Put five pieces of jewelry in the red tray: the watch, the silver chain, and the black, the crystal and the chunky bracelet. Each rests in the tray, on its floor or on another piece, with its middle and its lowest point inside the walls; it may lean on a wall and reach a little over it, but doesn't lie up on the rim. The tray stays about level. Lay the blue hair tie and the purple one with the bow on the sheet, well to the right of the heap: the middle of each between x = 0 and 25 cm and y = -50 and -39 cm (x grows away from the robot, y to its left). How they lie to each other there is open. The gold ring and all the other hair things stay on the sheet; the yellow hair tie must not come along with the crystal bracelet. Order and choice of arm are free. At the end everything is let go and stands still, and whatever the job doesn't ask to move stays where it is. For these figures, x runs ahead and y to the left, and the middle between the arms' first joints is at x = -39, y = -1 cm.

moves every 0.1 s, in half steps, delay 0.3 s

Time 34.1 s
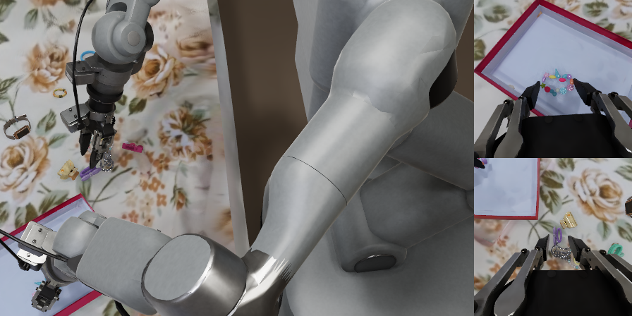C555 R421776442468592477442500581040e472661534 L409783372458589515533500594064e495657314

L502504501
L502504501
hold
hold
hold
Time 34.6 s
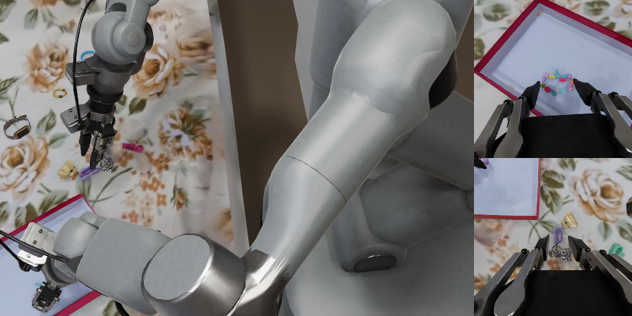C555 R421777442468592477441500581040e471659533 L409783372458589515534500594064e494657314

hold
R498514499
R495526497
R497538501
R498540504
R503536504
R503532504
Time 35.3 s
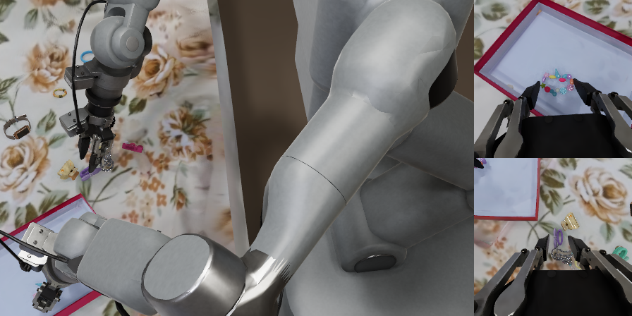C555 R420780441468592476441500581040e471661532 L410784372458589515534500594064e494657314

R502518501500500500494 L500500500500500500514
R501508503500500500494 L500500500500500500514
R502502501500500500488 L500500500500500500511
R502502501500500500488
R502502501500500500488
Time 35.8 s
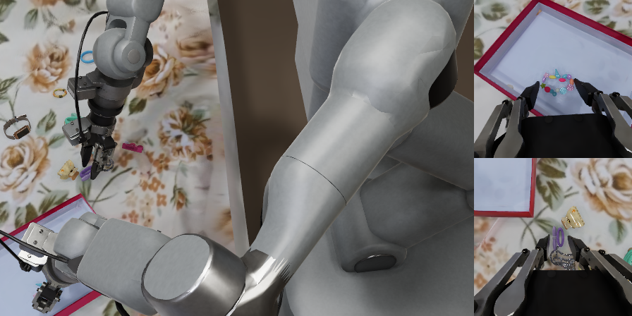C555 R420786441468592477441500581037e470664530 L410784372458589515534500594071e494657314

R502502501500500500488
R502502501500500500488
R502502501500500500489
R502502501500500500491
R502502501500500500492
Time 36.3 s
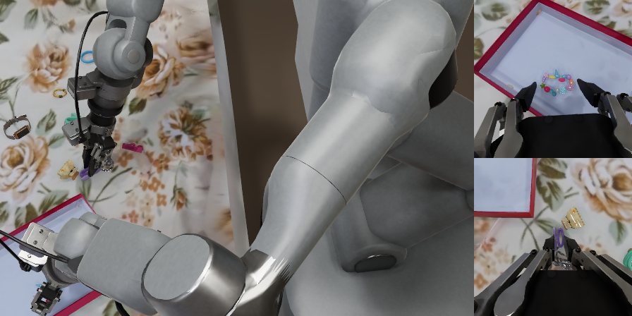C555 R420786441468592476441500581018e470664530 L410784372458589515534500594078e494657314

R501500503500500500495
R501500503500500500504
R500478500 L500474500
R501456498 L500450500
R497446496 L496438500
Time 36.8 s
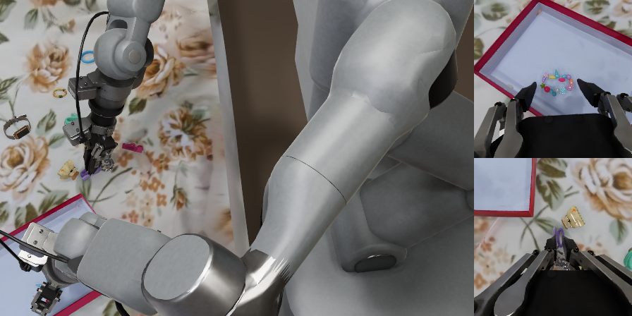C555 R420786441468592476441500581015e470664530 L410784372458589515534500594078e495656314

R496446494 L494438504
R498468495e494476504 L496462503
R498486495e493486497 L495484502
hold
R502498496
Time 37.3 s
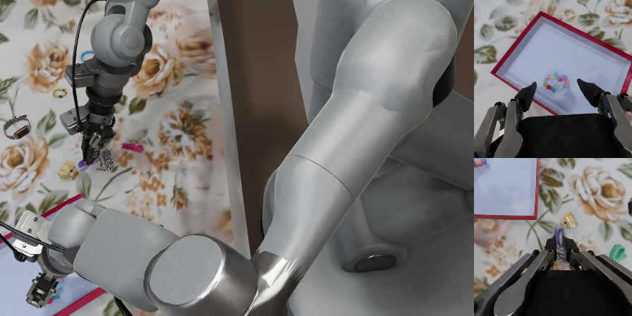C555 R420778442468592477442500581015e471660533 L410773372458589515534500594078e497652311

R500496496
R500496496
hold
hold
hold
hold
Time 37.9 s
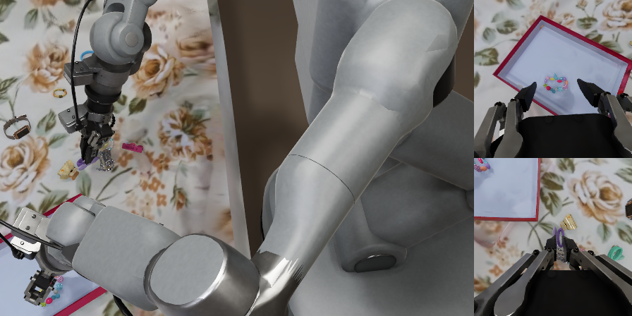C555 R420777441468592476441500581015e470658533 L410772372458589515534500594078e497651311

hold
R492500521500502500500 L504500524500508500494
R486500540500504500500 L511502547500516500494
R478500560502508501500 L516504569500524500488
R476500566502508501500 L519506573499526497488
R472500569500508500500 L518506575499526497488
R471502570500508500500 L516506574500526500489
R472502573502508501500 L517508572498526499493
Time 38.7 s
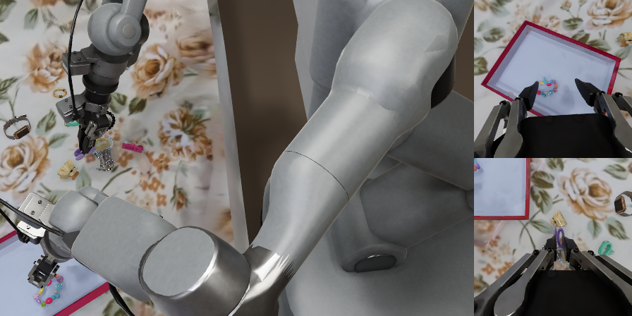C555 R418776449467592477444500583015e473656537 L411773381460589520545500589068e494651313

R475500572502508501500 L517508572498526499500
R482500547 L509504546500516500500
R482502547503506499500 L511506543498514499500e471486528
R480502557501506498500 L513506557498520499500e462484539
R471500575500510500500 L515504576498526499500
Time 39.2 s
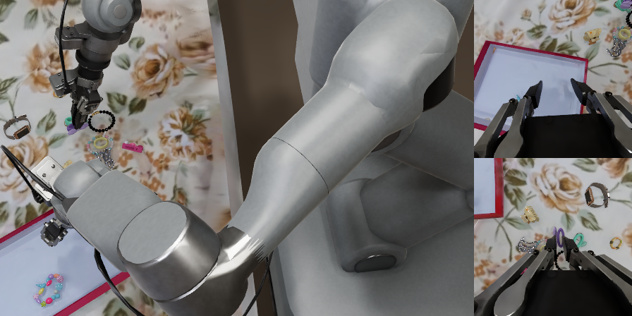C555 R412776464465591479449501586015e477653543 L415774399465590527562500578055e487652320

R480500552502506501500 L507504541498516499500
R482500547502504501500 L509506542498516499500
R480500557500506500500 L512508554498522499500
R472502579502510501500 L518506575500526500500
R482502551502506501500 L509504542498516499500e473486538
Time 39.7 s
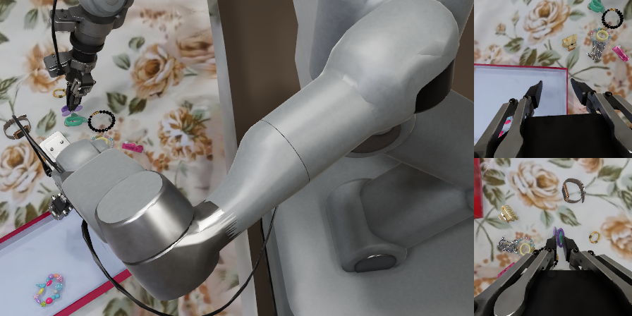C555 R407776476465592481454500589015e481651547 L418774413471590532574500567055e479650328

R484500548502506501500 L509506542498516499500e472484542
R480500557500506500500e506488507 L508506554497522501500
R472500578502508501500e509486509 L515506571498526499500
R480500552502506501500 L509504542498516499500
R481500551502506501500 L505504540500514500500
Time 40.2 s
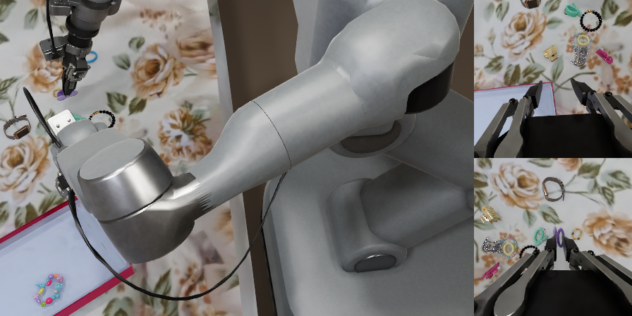C555 R403776489464592483458501591015e484649550 L421775427478591536585500552055e473648338

R478500560500508500500 L510508553498520499500
R472500579502510501500 L516506569498524499500
R473500580503508499500 L511506552498520499500
R472500578501508498500 L506506534499514502500
R472500578502510501500 L503506526499510502500
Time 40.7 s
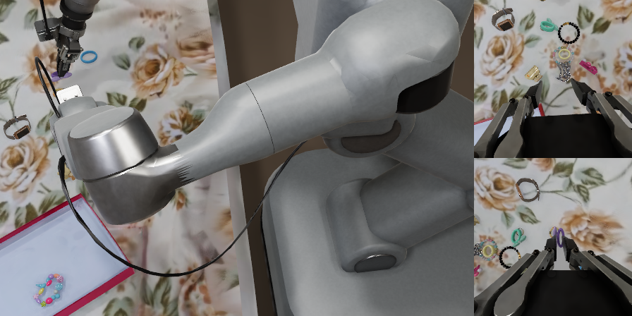C555 R397775503463591485464500593015e485647551 L424776442485591539593500536055e468649349

R484502552502506501500 L505504518498506499500
R492518536502504501500 L504504506
R491528533 L503504499e503510495
R495532535 L503504499e503510493
R494524532501504498500 L504502502
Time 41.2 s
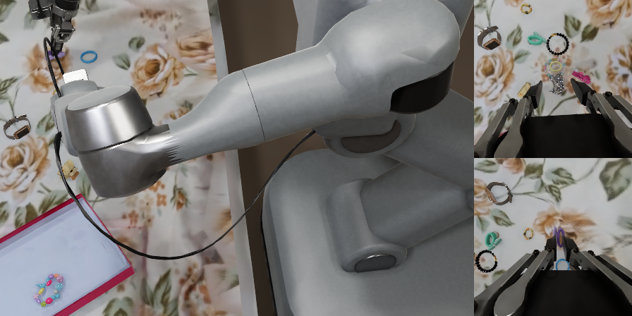C555 R391775518462592488469500595015e486647552 L426777450489591539596500527055e465649357

R494520526
R497512516
R500514509
R502516505
R503518504
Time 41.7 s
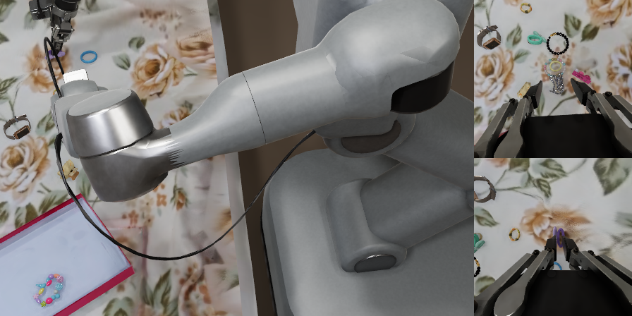C555 R389781524462592488471500596015e484650550 L426777450489592539596501527055e465650357

R501518507
R502518505
R504516506
R502510505
R503506504
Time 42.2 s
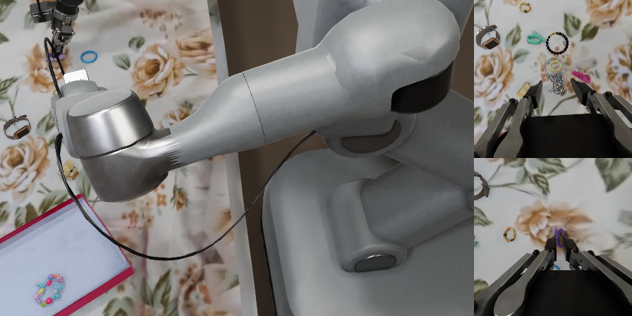C555 R389784524462592488471500596015e483652549 L426777450489592539596500527055e465650357

R501504503
R503504504
R503502504
R503502504
R503502504
R503502504
R503502504
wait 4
L500516500500498500500
L498530499502494501500
L500538500
L502540501
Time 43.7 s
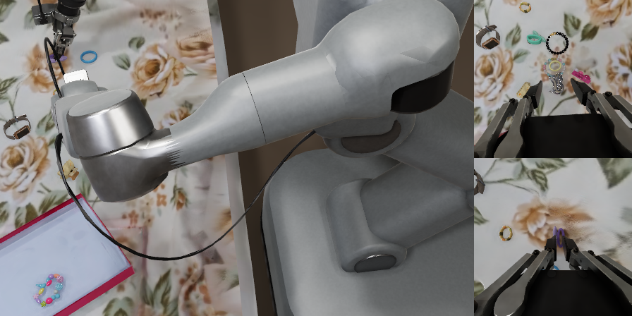C555 R390786525462592489471500596015e483653548 L426778450489592539596500527055e466651357

L500536500
L502530501
R500500500500500500524 L500516500498500499494e507522499
R500500500500500500524 L502506501500500500494e506514496
R500500500500500500517 L500498504503498499488
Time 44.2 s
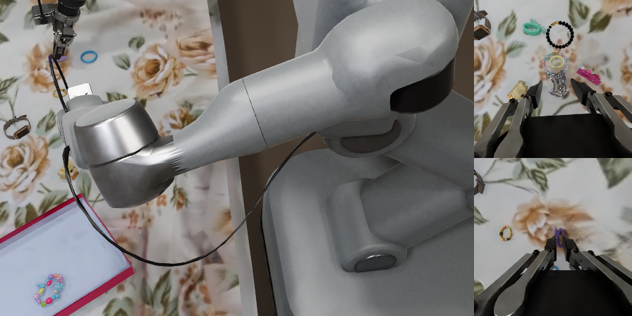C555 R390786525462592489471500596015e483653548 L426786450488591539596500529055e466657358

L499500502500498500488
L500500500500500500488
L499500502500500500488
L499500502500500500488
L499500502500500500488
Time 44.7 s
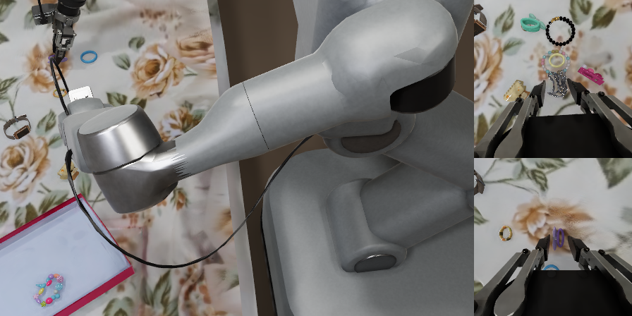C555 R390786525462592489471500596038e483653548 L426788450488591539596500530041e467659358

L502500501500500500488
L502500501500500500494
L502498501500500500494
R500476500 L502478501500500500494
R500450500 L502456501500500500504
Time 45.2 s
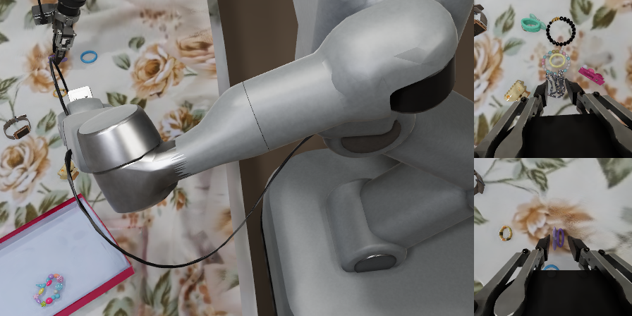C555 R390786525462592489471500596038e483653548 L425788450488591539595500530033e467659358

R495438496 L496444505
R495442491 L497446505
R496464489 L498468504
R494486493 L498488504
R499498493
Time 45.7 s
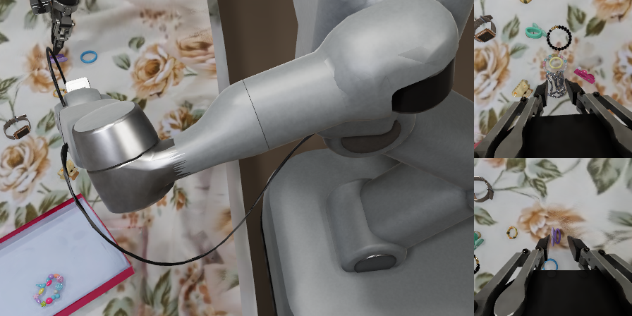C555 R390777526463592489472500596038e485649551 L426780449488592538595500530033e467655356

R498498495
R497498496
R497498496
R498498495
R499498497
R499498497
R497498496
R497498496
R500498496
R500498496
R499498497
R499498497
R499498497
R497498496
R497498496
R499498497
R499498497
R499498497
R499498497
R497498496
R498498499
hold
R508498479499496502534 L491496482500496500500
R516500461499492502534 L482492463500494500500
R528500440498488504524 L472488443500490500500
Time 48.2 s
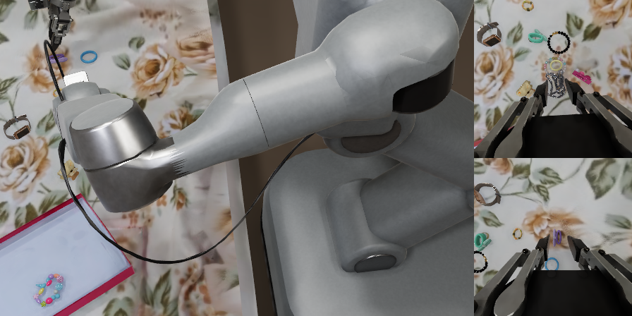C555 R390775525462592489471500596038e486647552 L426777450488591539595500530033e466653355

R531500433498486504507 L469486435500490500500
R534504437497486501500 L473486439500490500500
R532502436497486501500 L472488438500490500500
R534502437499486502500 L472490436500488500500
R536502433497484501500 L470490433500488500500
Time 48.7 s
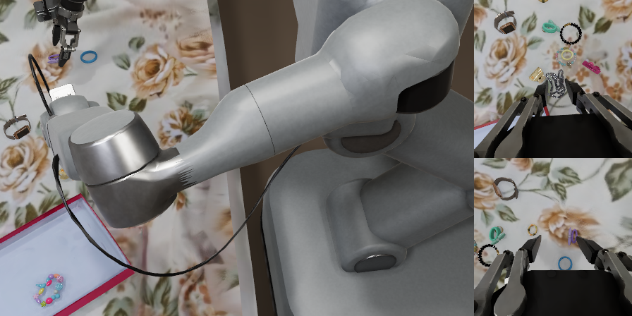C555 R394775516461591486465500594071e488646554 L421775440486591538594500535033e468650348

R537504431496484503500 L470492433500488500500e509478476
R536504433498486504500 L468494432500488500500e508478479
R539506432497486501500 L466496427498490499500
R538504429497484501500 L468498427498488499500
R537504431499484502500 L465500428499488502500
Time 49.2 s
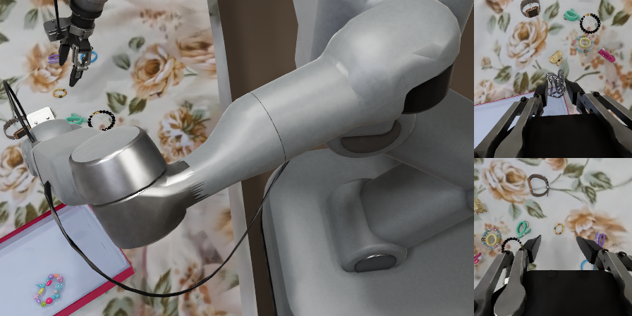C555 R403775498461590479452500588071e488647554 L413772423481591537589500545033e471646339

R539506432497486501500e500518496 L468500432500488500500
R539506430497486501500e502522496 L467500429498488499500
R539504432497486501500 L465500428500488500500
R536502428497484501500 L465500428500488500500
R533502434497486501500 L466502427498488499500
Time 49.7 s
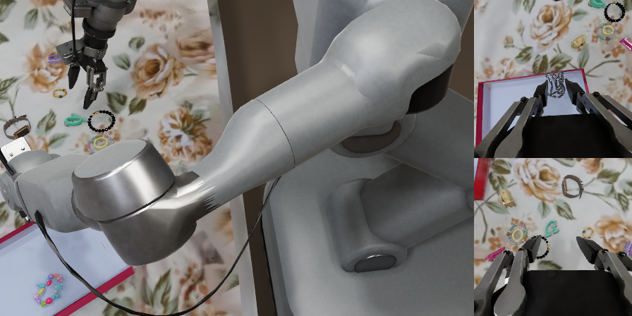C555 R411776484462589473442500582071e487648553 L406772408479591535585500553033e474644334

R533502438499486502500 L469502430500488500500
R534504441499486502500 L470502428500488500500
R527504451497490501500 L470506426498488499500
R521504465497494501500e500516496 L470508428500488500500
R516504475500494500500e501514498 L471508429500488500500
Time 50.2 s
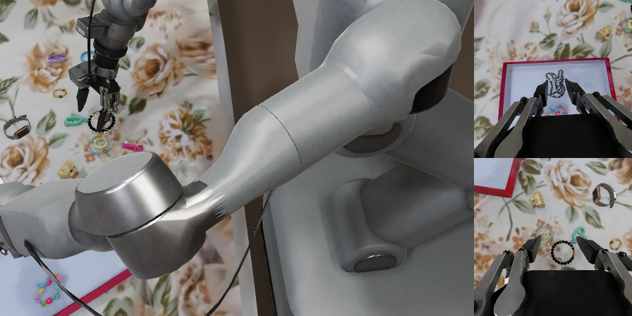C555 R419777467465588467432500573071e485651550 L397772389475591532579500562033e477644330

R510500483 L485508453498492499500
R502498492 L490520473
L494534480501496498500
L495540473
L495532478
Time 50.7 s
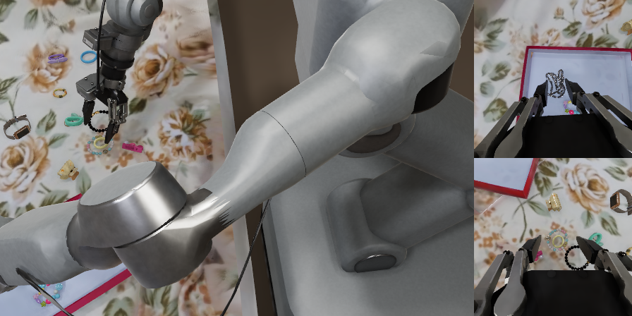C555 R423777460466587465428500569071e484654549 L391773375472591530574500568033e478645329

L494524484
L499522488
L501520494
L504520497
L504518497
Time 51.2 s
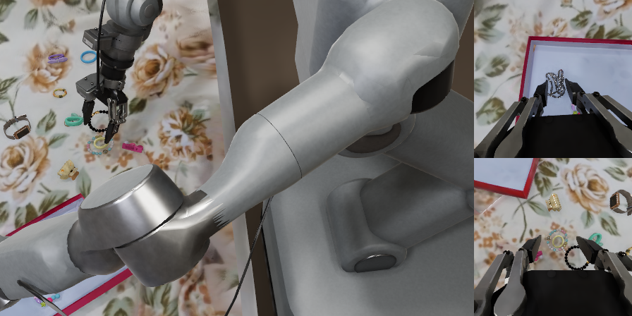C555 R423777460466587465428500569071e484654549 L389780372472591530572500569033e477651332

L504518497
L502516496
L504510497
L502506496
L502504496
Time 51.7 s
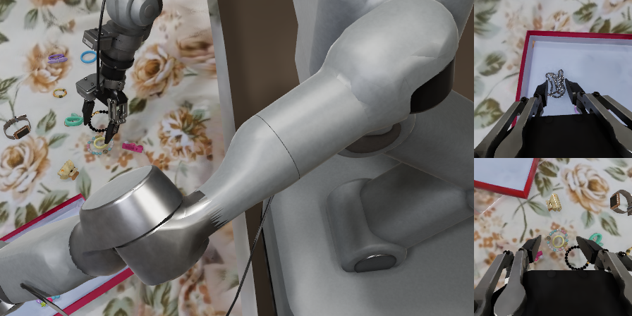C555 R423777460466587465428500569071e484654549 L389784371472591530572500569033e477653333

L504504497
L504502497
L504502497
L503504499
L504504497
L504502497
L504502497
L504502497
L504502497
L504502497
L503502499
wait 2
R500514500
R500528500
R500538500
R501542503
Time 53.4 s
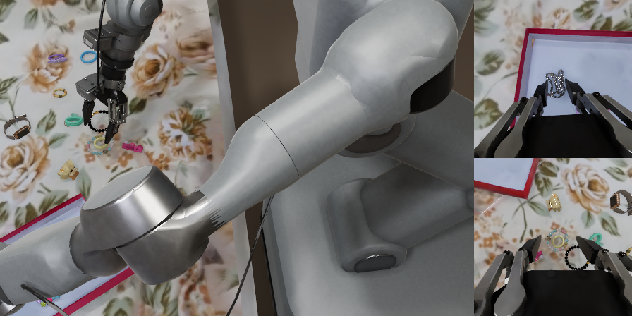C555 R423777459466587465428500569071e484654549 L389784371472591529572500569033e477654334

R502536505
R502530505
R500518504500502500494 L500500500500498500520
R501508503500502500494e505510503 L500500500500498500520
R501502503500500500488 L498500499499500502515
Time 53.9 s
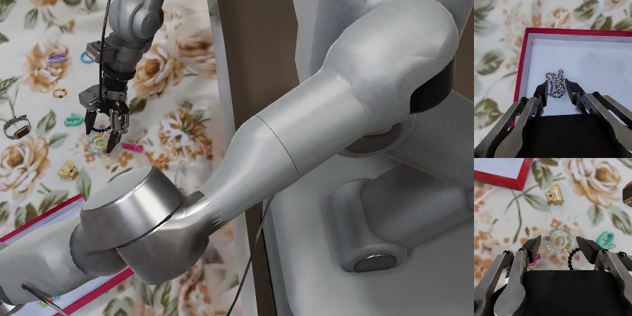C555 R423785459466587465428500569071e482658546 L389785371472591529572500569033e477654334

R498500504500500500488 L498500499499500502505
R498500504500500500488
R498500504500502500488
R498500504500502500488 L496498498
R501500503500500500494 L496498498
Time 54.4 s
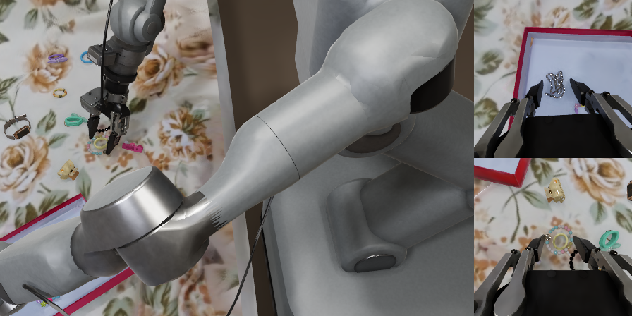C555 R423787459466587465428500569058e482660545 L389785371472592529572500569052e477654333

R501500503500500500494
R501480503500500500494 L498474499
R501458503500500500504 L498448499
R496446498 L497438501
R495446496 L498444504
